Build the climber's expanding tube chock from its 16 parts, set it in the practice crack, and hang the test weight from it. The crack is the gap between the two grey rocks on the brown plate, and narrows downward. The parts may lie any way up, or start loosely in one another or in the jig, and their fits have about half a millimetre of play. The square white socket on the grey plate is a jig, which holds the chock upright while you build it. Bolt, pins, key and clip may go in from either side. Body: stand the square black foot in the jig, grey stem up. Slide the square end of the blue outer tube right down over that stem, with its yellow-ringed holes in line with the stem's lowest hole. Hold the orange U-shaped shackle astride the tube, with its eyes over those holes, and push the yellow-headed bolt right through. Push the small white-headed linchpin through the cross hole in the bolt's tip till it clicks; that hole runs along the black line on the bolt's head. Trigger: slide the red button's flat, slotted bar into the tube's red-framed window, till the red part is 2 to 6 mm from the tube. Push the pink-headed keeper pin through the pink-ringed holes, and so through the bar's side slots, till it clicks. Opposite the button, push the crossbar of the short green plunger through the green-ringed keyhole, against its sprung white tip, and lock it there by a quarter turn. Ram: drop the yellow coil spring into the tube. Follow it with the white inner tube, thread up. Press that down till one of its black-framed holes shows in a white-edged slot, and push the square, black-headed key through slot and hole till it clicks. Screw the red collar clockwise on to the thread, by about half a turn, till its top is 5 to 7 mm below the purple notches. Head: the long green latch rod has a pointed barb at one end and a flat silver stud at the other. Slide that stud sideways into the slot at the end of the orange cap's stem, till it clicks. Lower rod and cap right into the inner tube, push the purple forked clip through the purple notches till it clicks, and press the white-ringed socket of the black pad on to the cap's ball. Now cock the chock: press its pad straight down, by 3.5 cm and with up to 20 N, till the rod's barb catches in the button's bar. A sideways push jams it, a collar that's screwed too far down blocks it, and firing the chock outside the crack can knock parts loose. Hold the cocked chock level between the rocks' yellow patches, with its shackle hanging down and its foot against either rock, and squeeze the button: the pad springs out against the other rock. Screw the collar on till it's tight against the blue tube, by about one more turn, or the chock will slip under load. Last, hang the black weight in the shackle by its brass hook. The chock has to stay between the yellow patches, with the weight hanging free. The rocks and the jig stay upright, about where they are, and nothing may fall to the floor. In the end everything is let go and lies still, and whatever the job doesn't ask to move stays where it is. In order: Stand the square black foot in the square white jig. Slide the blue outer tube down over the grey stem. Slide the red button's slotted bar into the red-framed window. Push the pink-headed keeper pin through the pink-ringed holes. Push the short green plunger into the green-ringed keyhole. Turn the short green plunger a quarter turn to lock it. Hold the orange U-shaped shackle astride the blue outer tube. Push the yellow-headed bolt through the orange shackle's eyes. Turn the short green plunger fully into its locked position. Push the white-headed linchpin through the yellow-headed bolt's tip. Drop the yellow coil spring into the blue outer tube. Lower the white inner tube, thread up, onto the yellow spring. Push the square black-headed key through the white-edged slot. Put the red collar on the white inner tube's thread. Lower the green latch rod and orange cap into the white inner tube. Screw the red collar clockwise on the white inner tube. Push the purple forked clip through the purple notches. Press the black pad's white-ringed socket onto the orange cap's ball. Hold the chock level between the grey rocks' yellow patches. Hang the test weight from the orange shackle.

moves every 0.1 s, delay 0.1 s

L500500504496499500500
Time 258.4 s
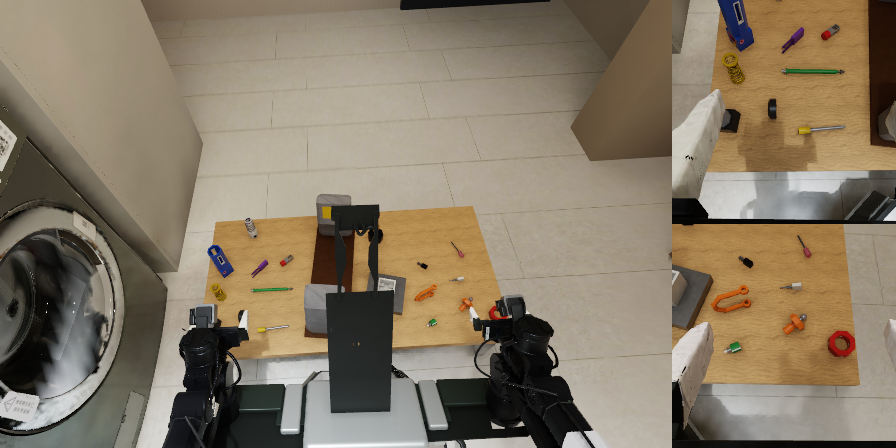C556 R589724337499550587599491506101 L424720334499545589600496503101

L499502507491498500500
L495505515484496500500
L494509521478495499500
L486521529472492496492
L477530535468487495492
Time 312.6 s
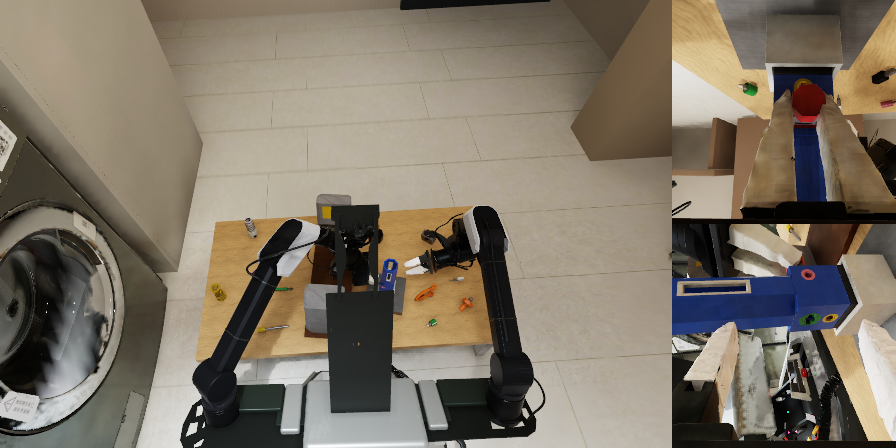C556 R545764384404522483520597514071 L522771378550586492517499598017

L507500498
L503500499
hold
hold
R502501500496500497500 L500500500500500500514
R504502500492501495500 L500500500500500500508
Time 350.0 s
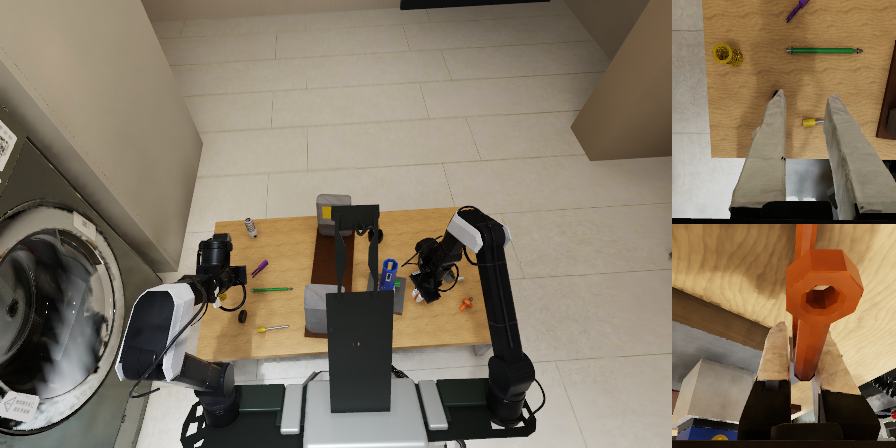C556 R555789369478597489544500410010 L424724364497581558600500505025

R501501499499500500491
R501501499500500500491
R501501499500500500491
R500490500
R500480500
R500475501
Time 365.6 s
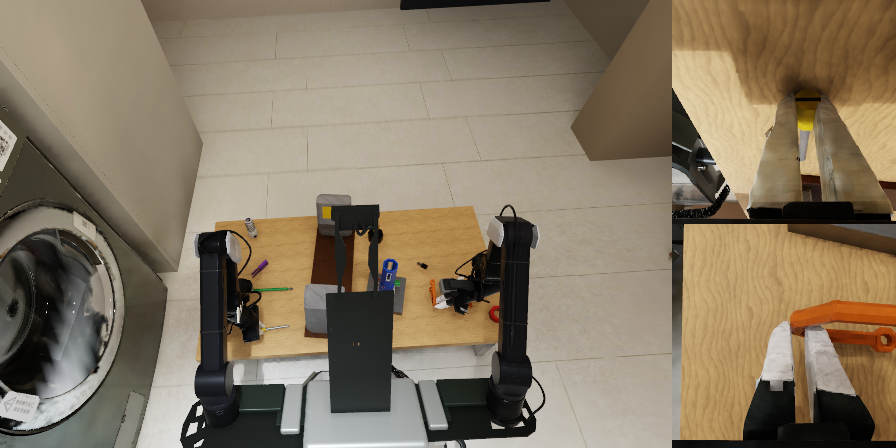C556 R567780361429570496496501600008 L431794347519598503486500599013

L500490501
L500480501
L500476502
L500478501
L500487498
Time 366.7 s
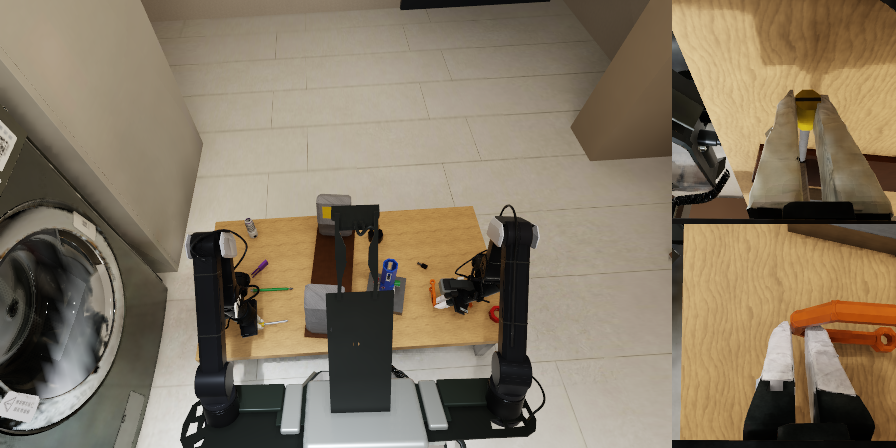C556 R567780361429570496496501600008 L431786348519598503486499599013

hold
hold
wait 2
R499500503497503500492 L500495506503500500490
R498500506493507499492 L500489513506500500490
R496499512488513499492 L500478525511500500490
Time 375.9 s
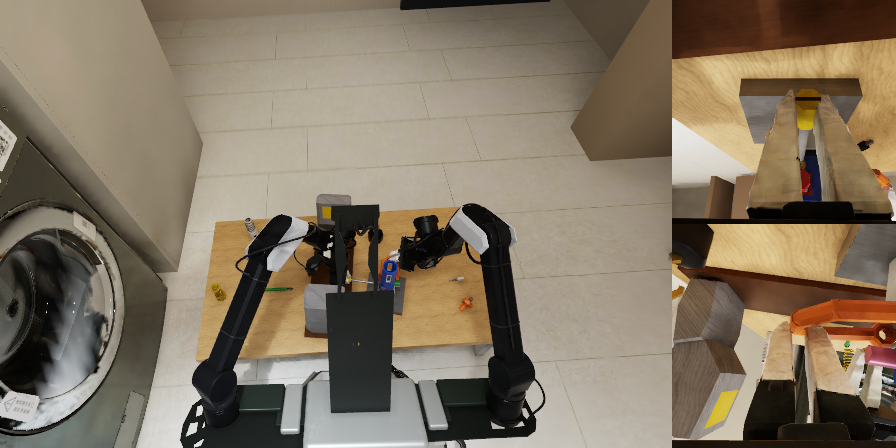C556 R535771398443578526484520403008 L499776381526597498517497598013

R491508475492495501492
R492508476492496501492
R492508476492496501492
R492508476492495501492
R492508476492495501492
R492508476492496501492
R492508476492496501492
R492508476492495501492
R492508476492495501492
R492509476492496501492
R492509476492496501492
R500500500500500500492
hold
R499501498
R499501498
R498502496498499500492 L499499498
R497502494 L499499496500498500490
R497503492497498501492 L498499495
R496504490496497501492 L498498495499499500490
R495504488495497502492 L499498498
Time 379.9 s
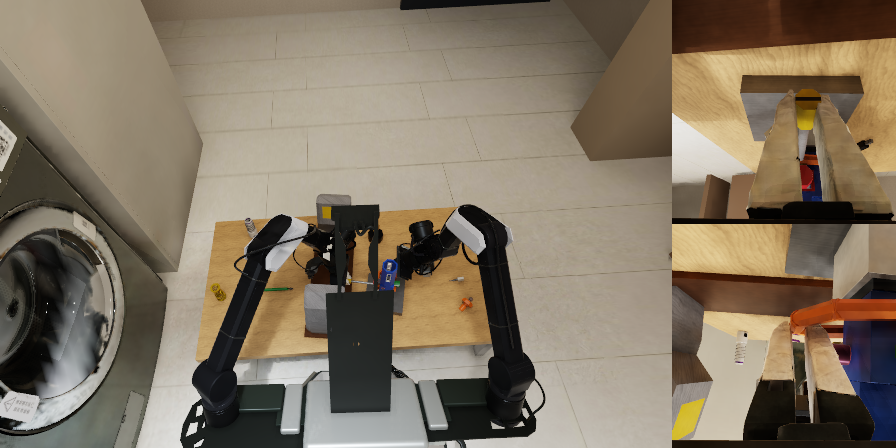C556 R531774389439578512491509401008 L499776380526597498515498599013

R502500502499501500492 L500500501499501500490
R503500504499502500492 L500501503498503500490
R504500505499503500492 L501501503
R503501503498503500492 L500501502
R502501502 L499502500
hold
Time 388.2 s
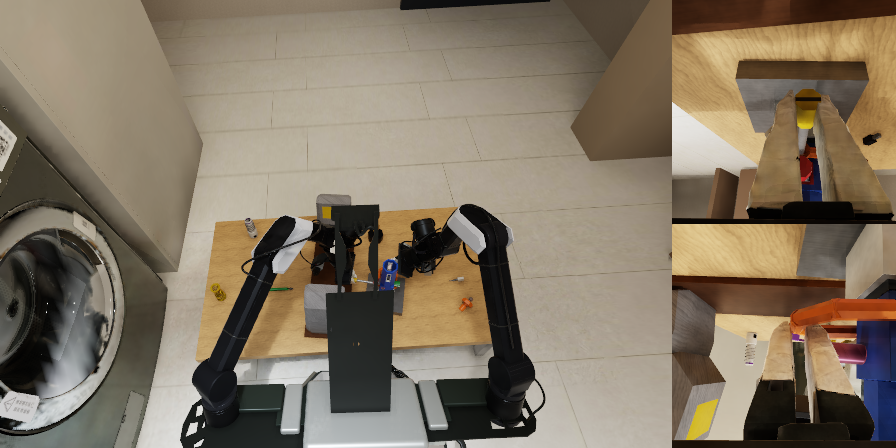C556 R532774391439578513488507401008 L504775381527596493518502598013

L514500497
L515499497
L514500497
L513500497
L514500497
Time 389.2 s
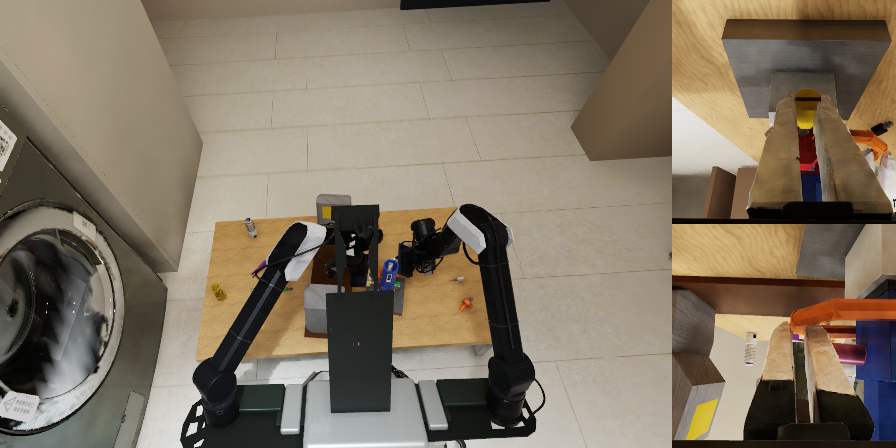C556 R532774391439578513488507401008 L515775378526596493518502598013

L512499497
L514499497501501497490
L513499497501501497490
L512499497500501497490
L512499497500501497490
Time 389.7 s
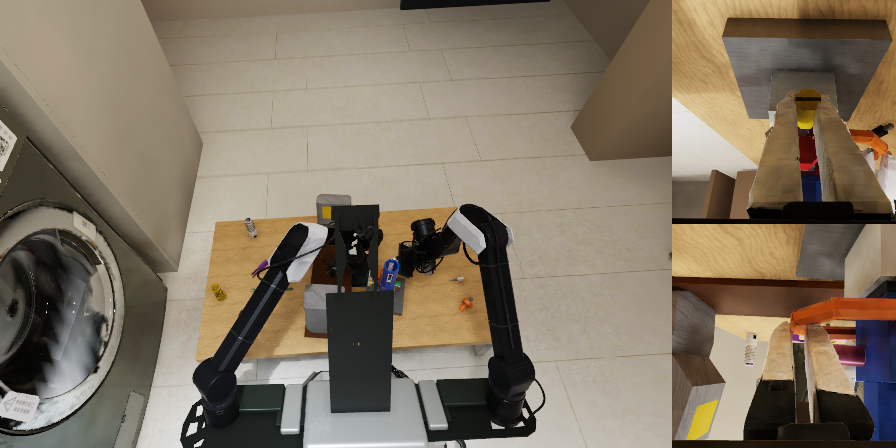C556 R532774391440579513487507401008 L516775378525597493517503598013

L512499497501501496490
L512499497501501496490
L512498498501501496490
hold
L497499500
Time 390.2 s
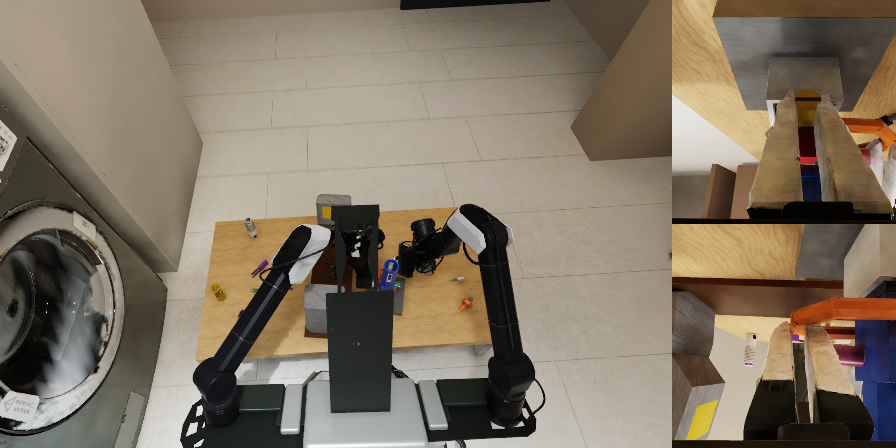C556 R532774391440579513488507401008 L520776377528596494518501598013

L498499500
L498499501
L498499501
L498499501
L498499501
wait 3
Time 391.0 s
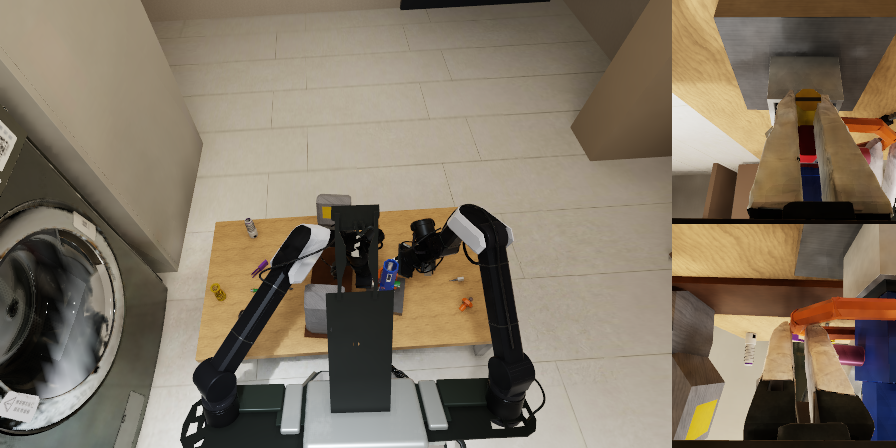C556 R532774391439578513488507401008 L519775377528596494518501598013

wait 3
R500501499500500500514 L500500500500500500514
R499501498499500500508 L501500500500500500508
R499500498 L501501500500500500505
R499500497 L501505499
R503494496 L499497499
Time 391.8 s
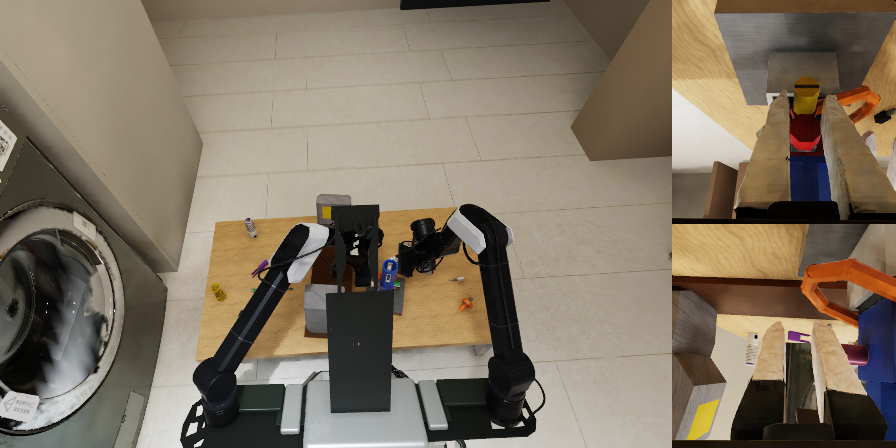C556 R532774391440579514487508401016 L519774378529595493519501598021

R508488495 L496489500
R511485495 L495483501
R511483496 L496480502
R506490495 L498488500
R502496496 L499496499
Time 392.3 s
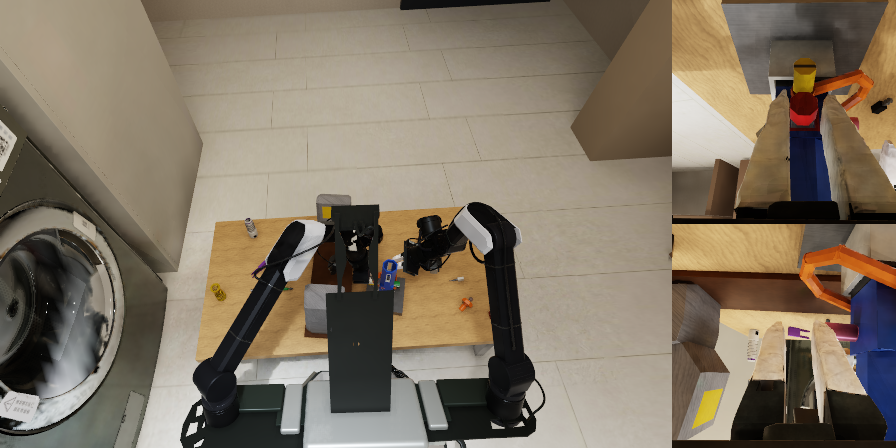C556 R536769391440579514487508401016 L518768378529595494519501598021

R500500495
R499501495 L499502498
R499501496 L500502498
R499500497 L500502499
R499500497 L500502499
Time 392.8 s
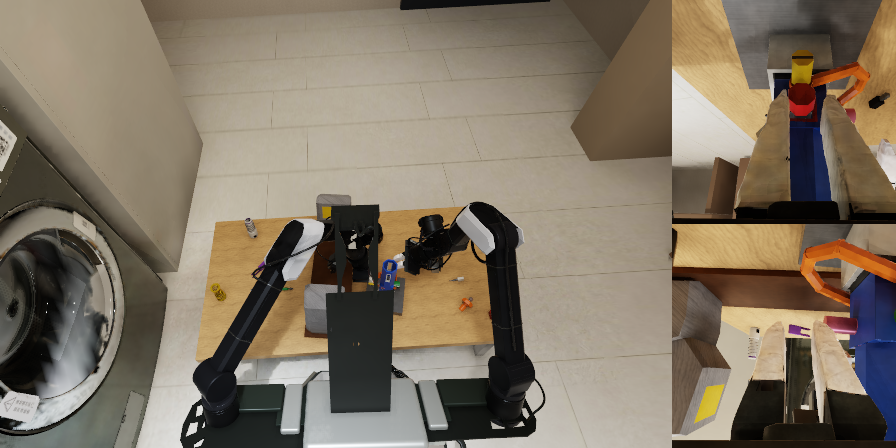C556 R537768391440579514487508401016 L517767378530595494519501598021

hold
hold
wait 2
R500491503502500501500
R500483508505500501500
R501466515509501502500
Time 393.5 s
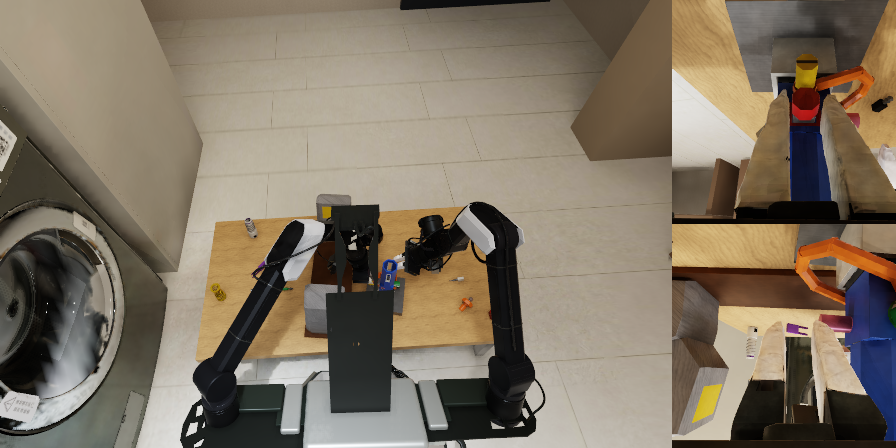C556 R537767390439578514487507401016 L517768378529595493519501598021

R502453521513502503500
R505457511500502500500
R507467498486502496500
R509480486475502493506
R511488477470501491506
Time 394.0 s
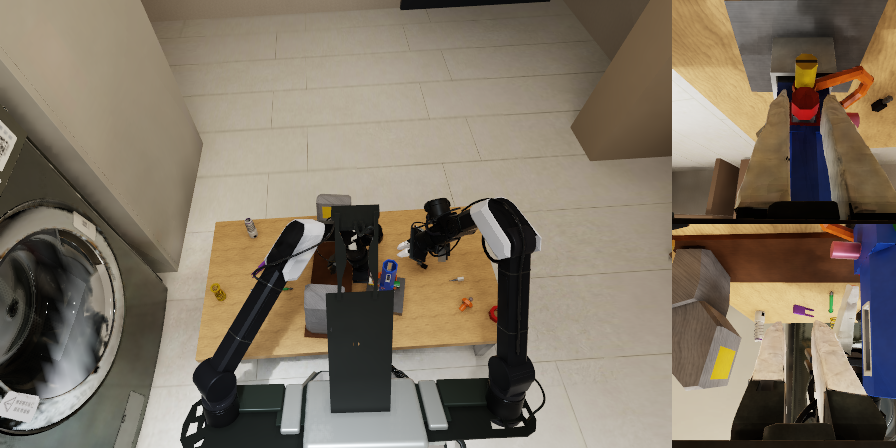C556 R539752392440579513485505401016 L517768378529595493519501598021

R508507475472500491507
R504525476475499492505
R501535479481498494505
R499537484487498496500
R498527490492499498500
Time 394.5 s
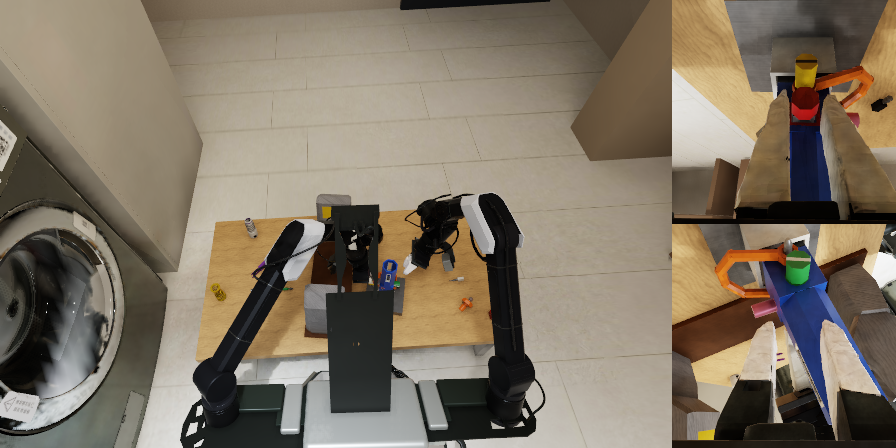C556 R543758379453584473484462409027 L517768378529595493519501598021

R499519492495500498500
R500508497
R499502501
hold
hold
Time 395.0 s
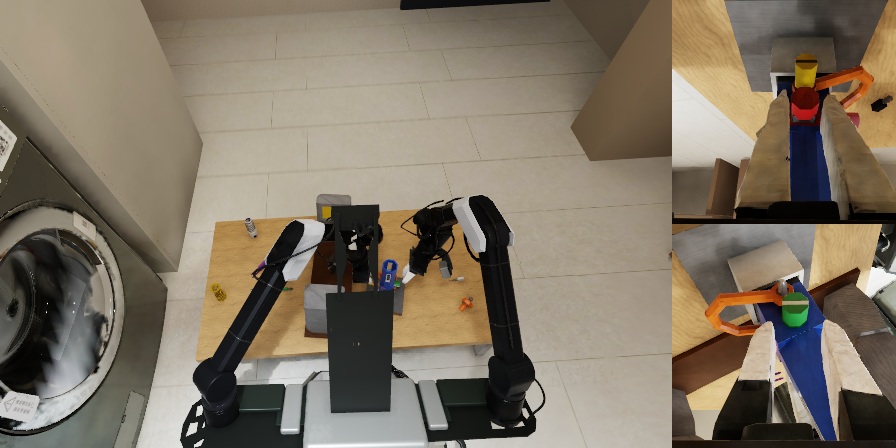C556 R543765376455583467483456412027 L517768378529595493519501598021

hold
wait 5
R497506498
R493512497
R491513494
R492514492
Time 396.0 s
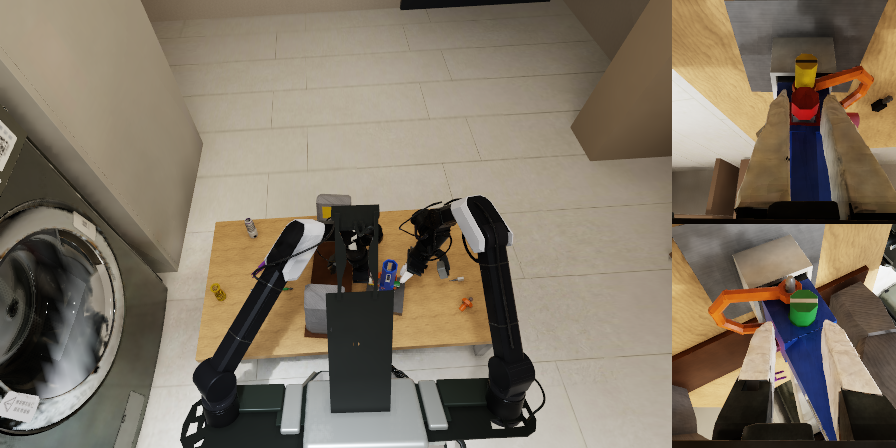C556 R541767376455584469483458411027 L517768378529595493519501598021

R495512493
R496511494
R498506496
R499503497
R500501498499500500472
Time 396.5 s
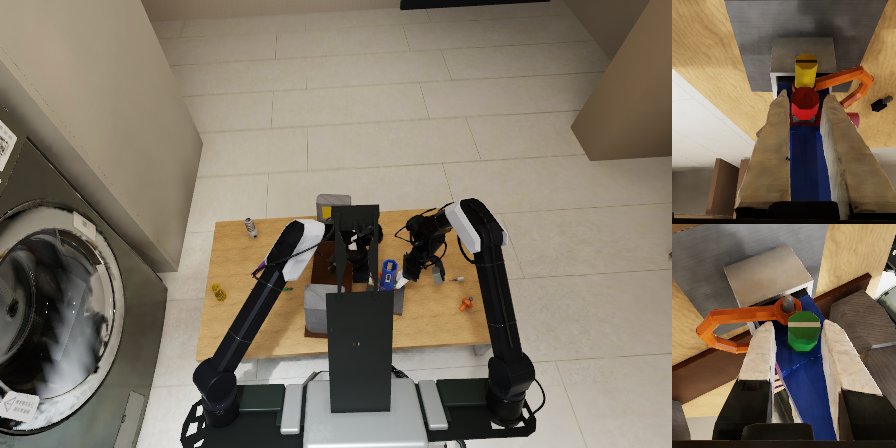C556 R538771375455583468483457411027 L517768378529595493519501598021

R500501499499500500472
R500501499500500500483
R501501499500500500483
R500501499500500500483
R501501500504500499490
R501501500509500498490
R501501500517500496490
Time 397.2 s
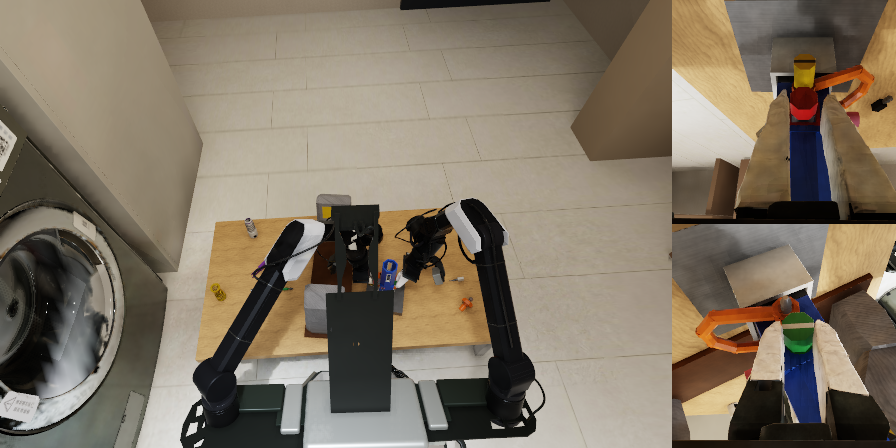C556 R538771374455585471483460410018 L517768378529595493519501598021

R501501500522500495490
R501501501522500495490
R500501500520500496490
R500501500515500497490
R501501500510501498490
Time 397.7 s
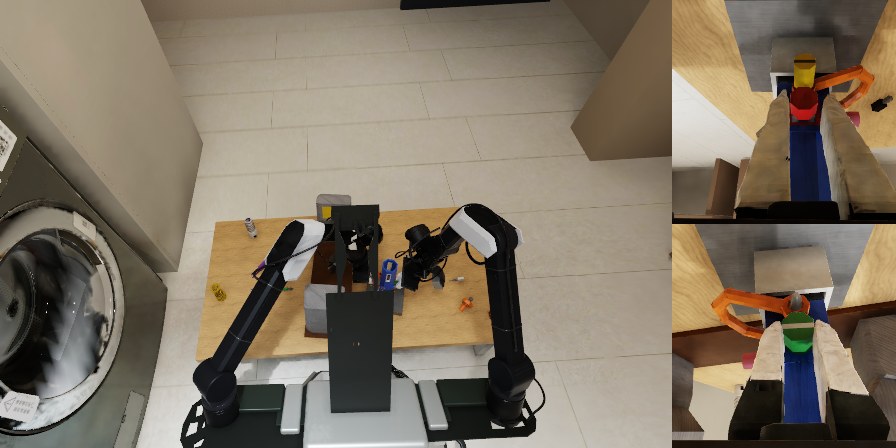C556 R538771375461592501481493402018 L517768378529595493519501598021

R501502500505500499490
hold
hold
R501501501
R501501501
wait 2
R500500500500500500514
R500500500500500500508
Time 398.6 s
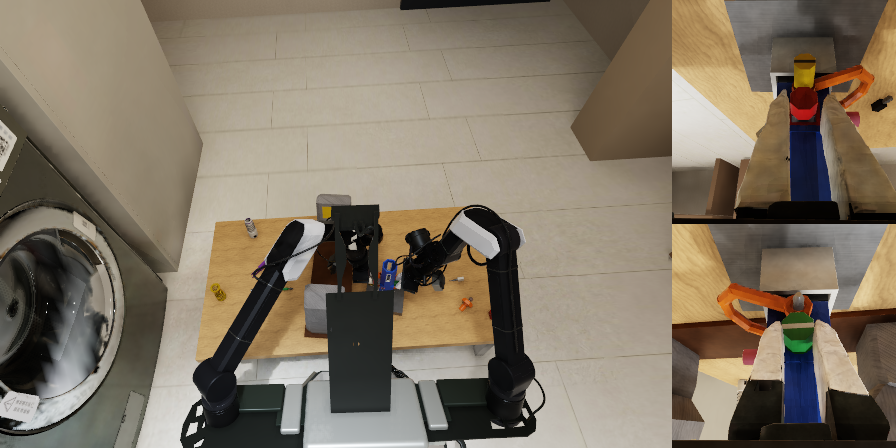C556 R538771375462592507481500402018 L517768378529595493519501598021

R500499500500500500505
R500498500
R503491500
R505483499
R506479499
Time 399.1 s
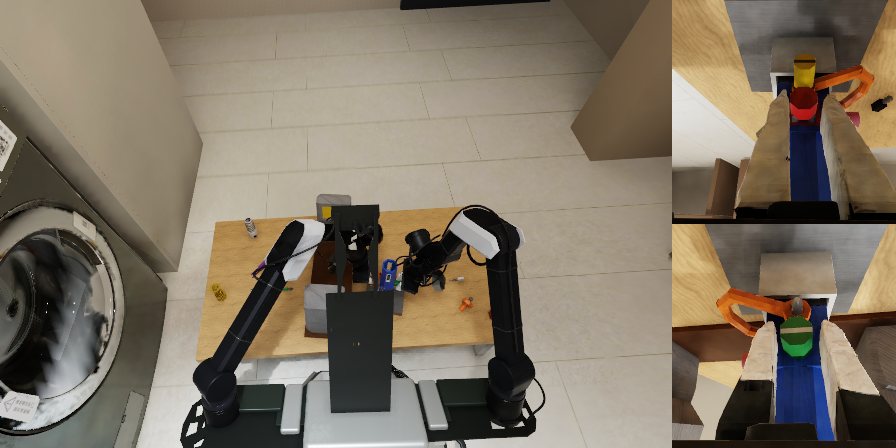C556 R539771374463593507481499402025 L517768378529595493519501598021

R507478500
R507487501502495500500
R507495503504491499500
R510501506506486497500
R513504507508481495500
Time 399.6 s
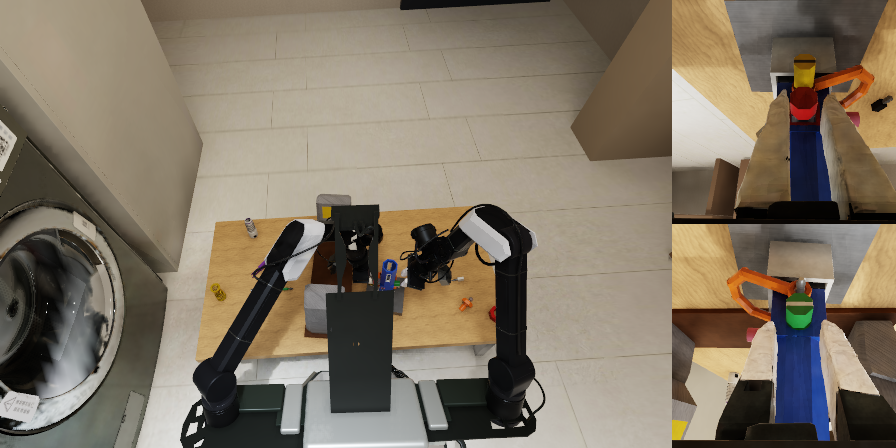C556 R542765375463593508492505400025 L517768378529595493519501598021

R517505510510475494500
R519506511511471493500
R520506512511471493500
R520506511510470493500
R520506510510470492500
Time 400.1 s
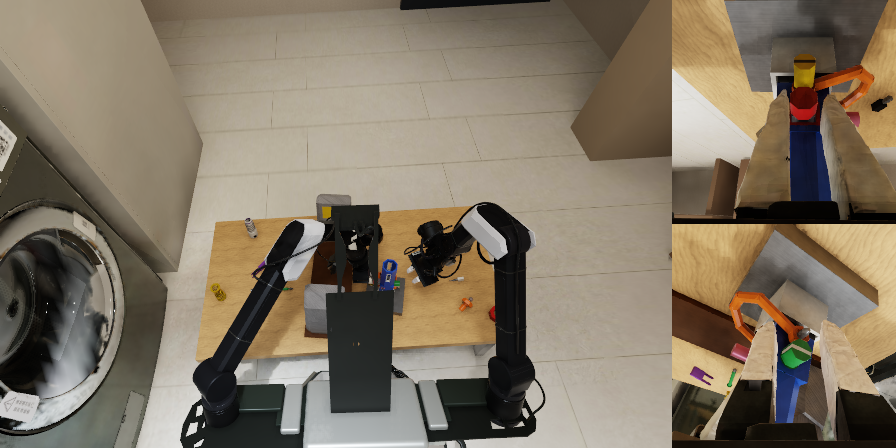C556 R550769379470595509543522413025 L517768378529595493519501598021

R521506511510470492500
R520505509508470493500
R521505509508470493500
R521504509507469493500
R522504508506469493500
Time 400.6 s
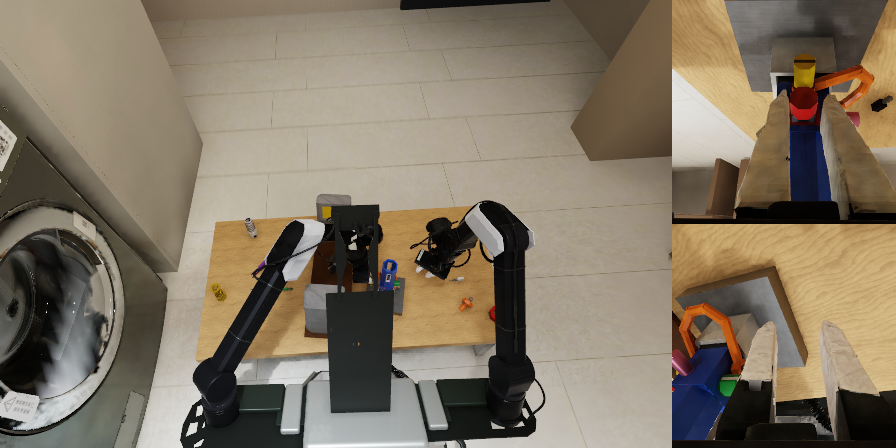C556 R560772384477597511587525458025 L517768378529595493519501598021

R522504508506469493500
R522504507506469493500
R522504505505469493500
R522504505504469493500
R522503504503468494500
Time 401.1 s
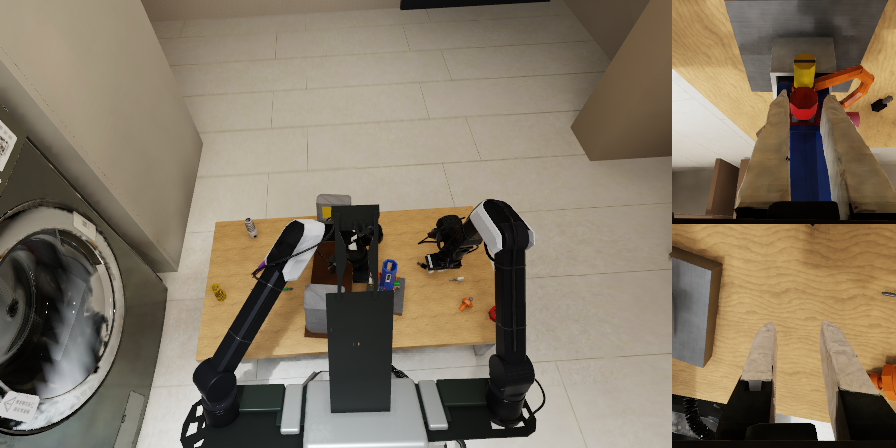C556 R570775387484598511597514519025 L517768378529595493519501598021

R523503504503468494500
R523503504502469494495
R523503503502468494495
R523503502501468495500
R524502501500468495500
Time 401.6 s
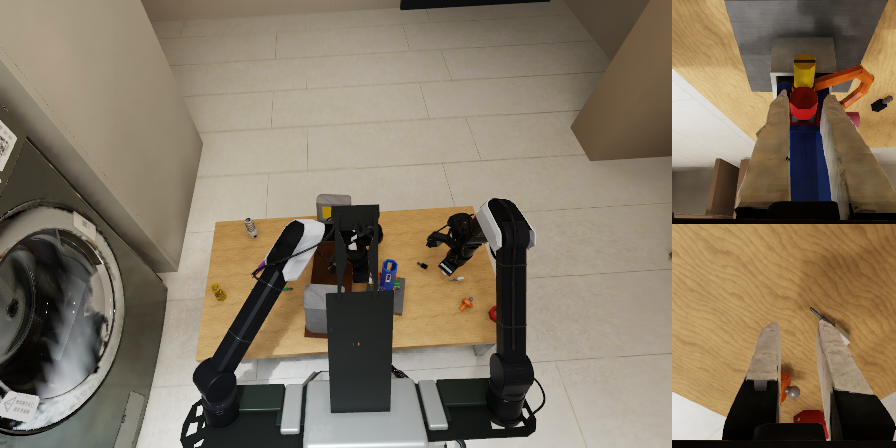C556 R580777389489599508572502570021 L517768378529595493519501598021

R524502501500468495500
R524501501500469495500
R523501500499471496500
R521501500498474496500
R517502499498479497500
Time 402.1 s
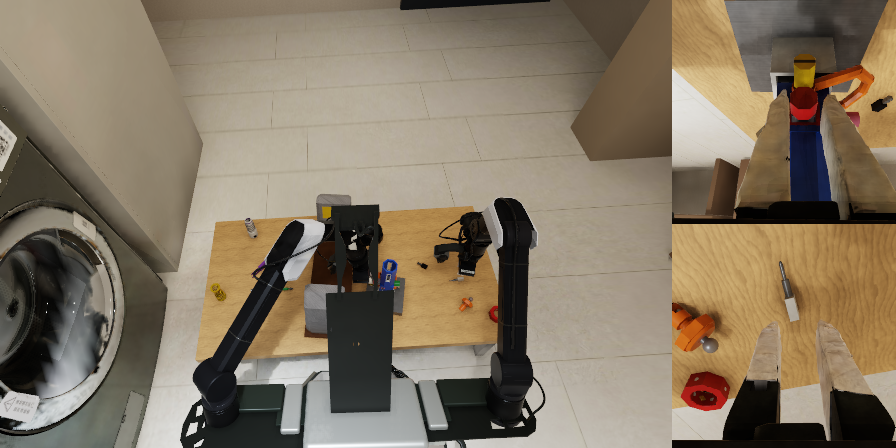C556 R592779389496600503514498599021 L517768378529595493519501598021

R514502499499483498500
R508507499499491499500
R503511500
R500508501
hold
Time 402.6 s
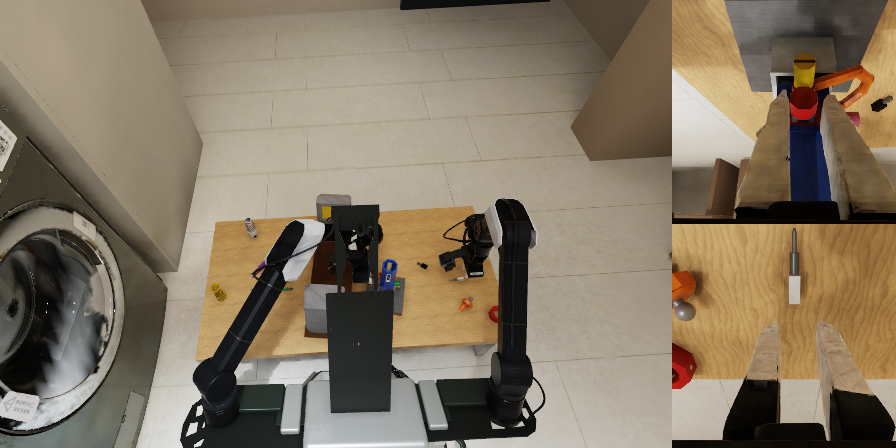C556 R596783388499600500494500600021 L517768378529595493519501598021

R500498502
R500497503
R500497503
R500498501
hold
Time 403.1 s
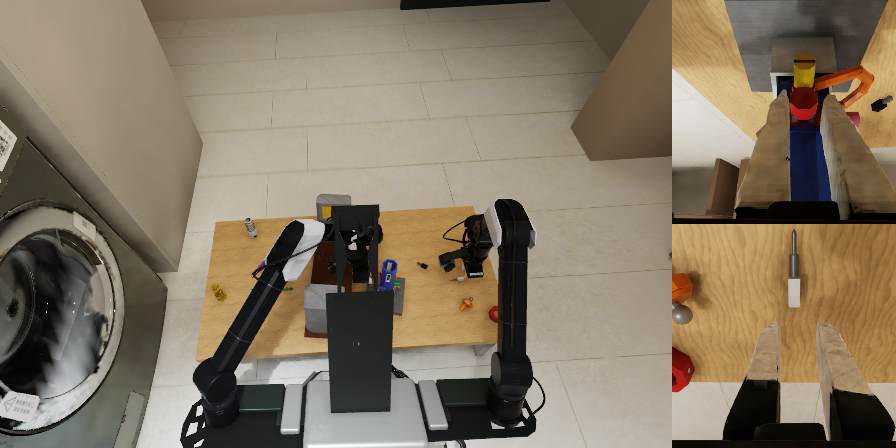C556 R596784388499600500494500600021 L517768378529595493519501598021

hold
R499507499
R498515498
R498522497
R498527494
R498522494
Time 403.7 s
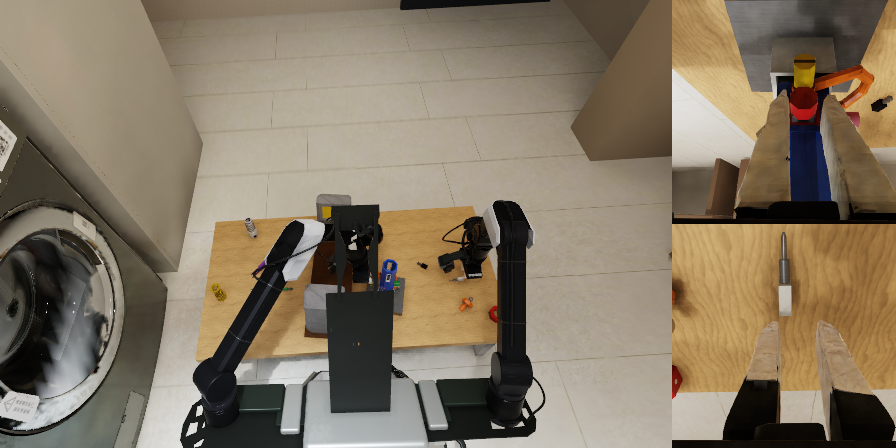C556 R597788390499600502493498600021 L517768378529595493519501598021

R497516496
R497508497
R497503499
R498502499500500501479
R497502499500500501479
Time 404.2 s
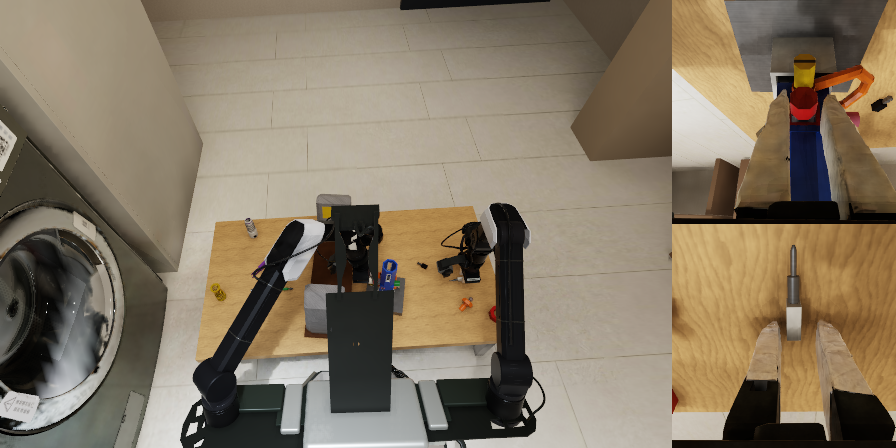C556 R597793389499600501493499600014 L517768378529595493519501598021

R498502498499500500492
R499502497499500500493
R498502498500500500493
R498491498
R498481498
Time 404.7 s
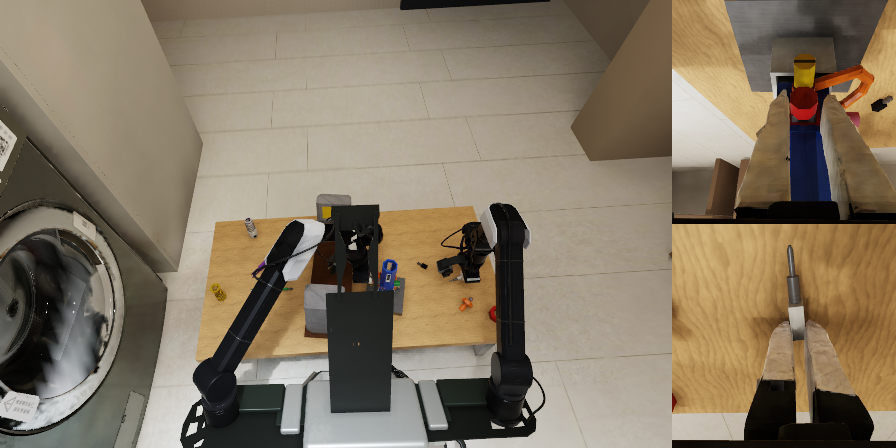C556 R597793389499600502493498600008 L517768378529595493519501598021

R499476500
R500475504
R501486502
R501494501
R501498500
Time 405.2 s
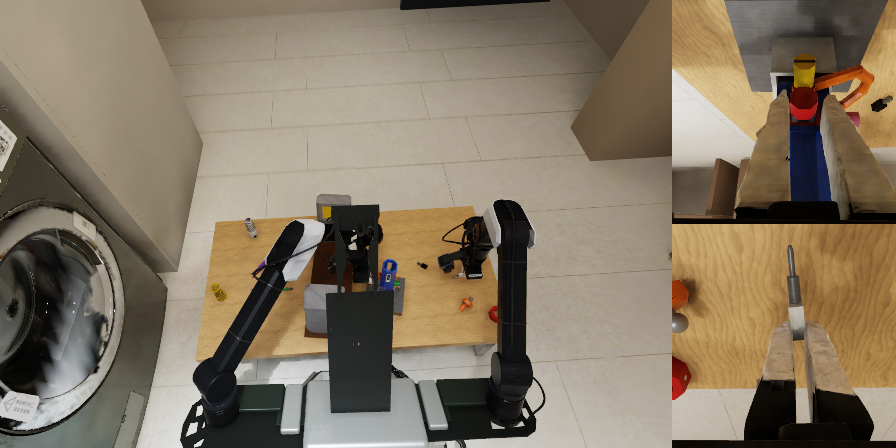C556 R596785389498600501493499600008 L517768378529595493519501598021

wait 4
R493499496499504501493 L493497506502497503500
R485498492499508501493 L485494512504493507500
R471496483500515502493 L474488520506490511500
R462494477500520502493 L467481527509488513500
R454491465499525503493 L469477525510501512500
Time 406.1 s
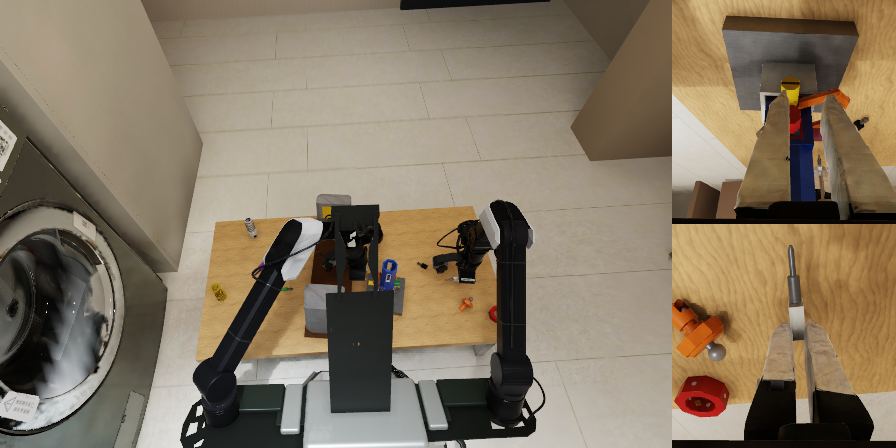C556 R589785383497600500513500599008 L510766382517599501509497600021

R451488458499529503493 L473478520509514511500
R454485450499530504493 L487485509506525507500
R458483447499530504493 L498491500502532503500
R465485451499530504493 L504494495500533501500
R469487457500530506493 L506495493500534501500
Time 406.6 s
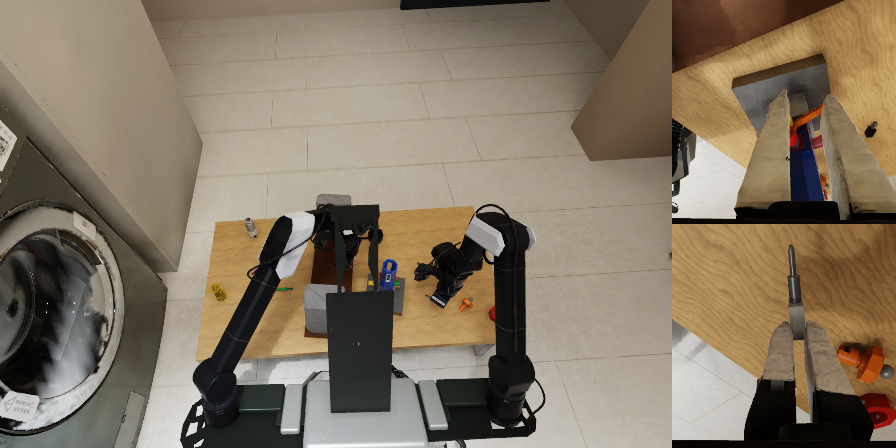C556 R568779361492600501566504575008 L502758388506599510547489588021

R470495477503530509493 L508496491500535500505
R468502493505529512493 L509497490500534499505
R466505504505529515493 L509497490500534499507
R466506504504527516493 L509496490500535499505
R468503504502526516493 L509496490500535498507
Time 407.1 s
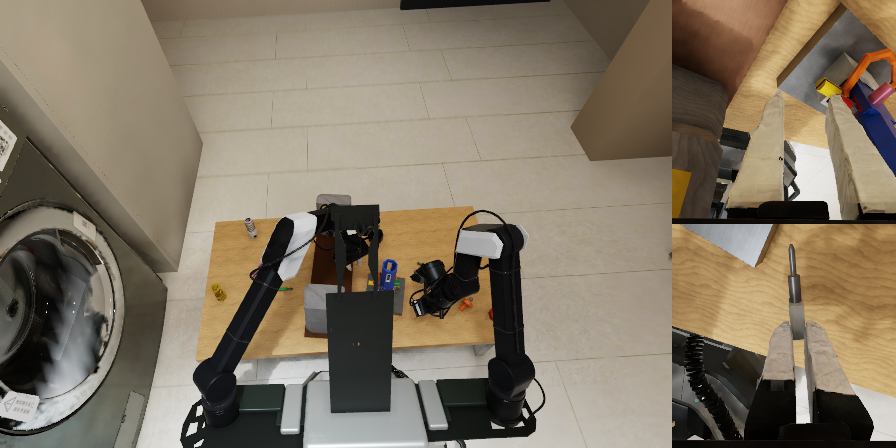C556 R553777355476596516595519527008 L506756384510599505591489541028

R468500503501524518493 L509496490500534497505
R473497503500520516493 L508496489500534497507
R478497500499517514493 L508496489500534497505
R483496504499513512493 L509496489500534496507
R487496507498509509493 L509496489501534495505
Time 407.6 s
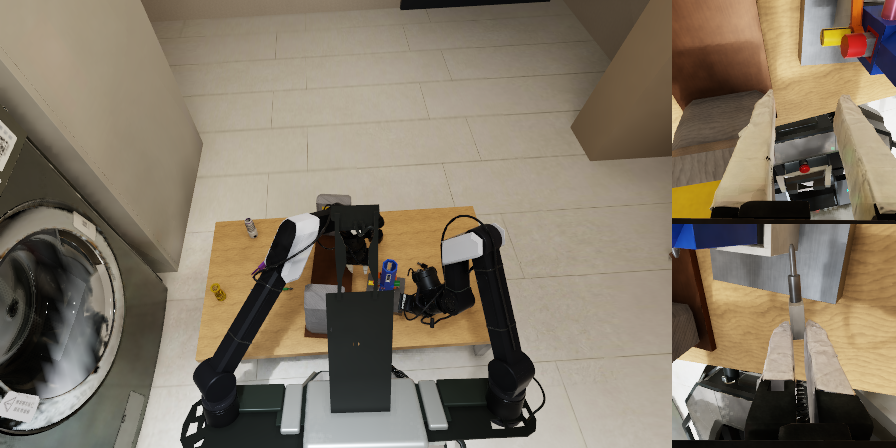C556 R540777358460587529589545489007 L510754379516599498596484477038

R494497512499505505493 L508495488501534495508
R498498516 L507494487501534495506
R500499513 L508494488501534494507
R501498509 L508495487501534494505
R500499504 L507496487502534494507
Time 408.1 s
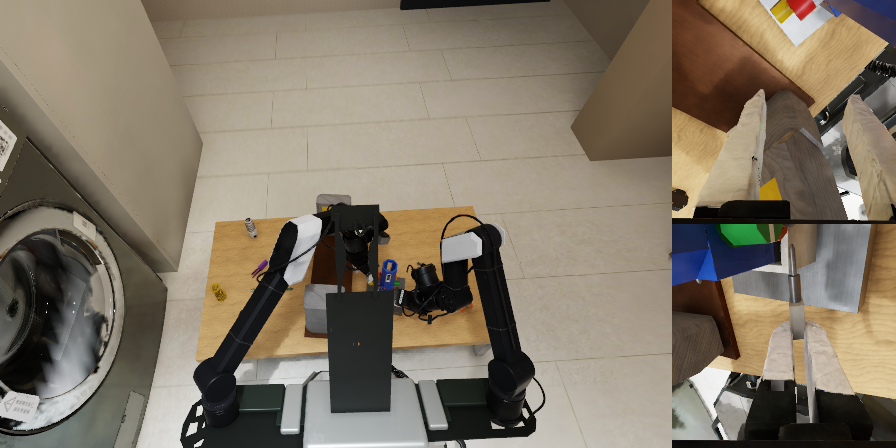C556 R537776360456585529585550482007 L514751373521597489561478424049

R500499503 L507495486501534493505
R500499503 L506494486501534492507
R500499503 L506494487502533492505
R500499503 L505494486502533492507
R499499502 L505493486501534491505
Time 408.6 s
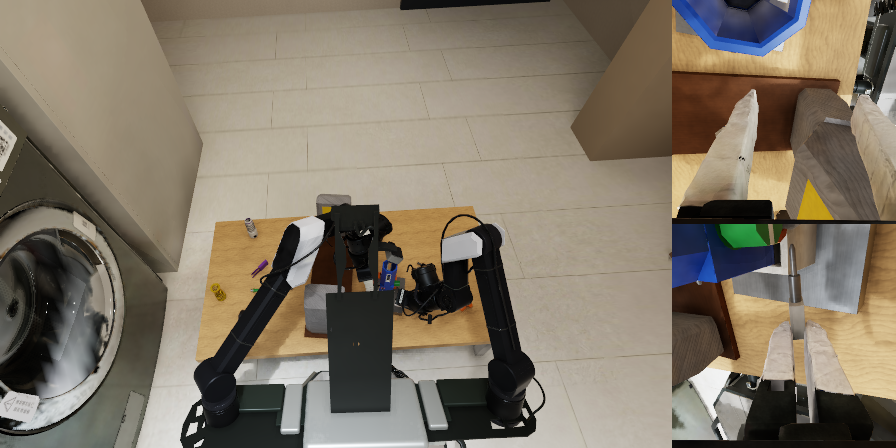C556 R538776361456585529585550483007 L517749366523595479500478402059

L504494486501533491507
L504495487502533490505
L504494486502533490506
L503493486502533490500
L503493486502533489500
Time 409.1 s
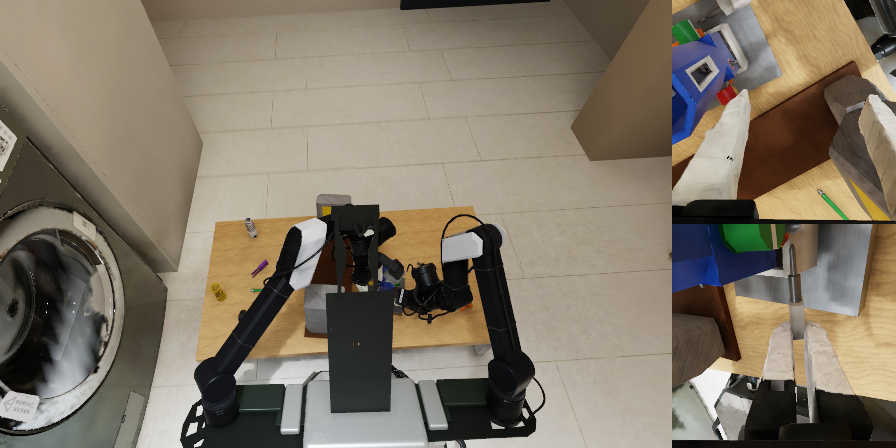C556 R537776361456585530585550483007 L518746359522592469438488422069

L502493487502532488500
L502493487501532488500
L501494486501532488500
L503493488502532487500
L501494487502532487500
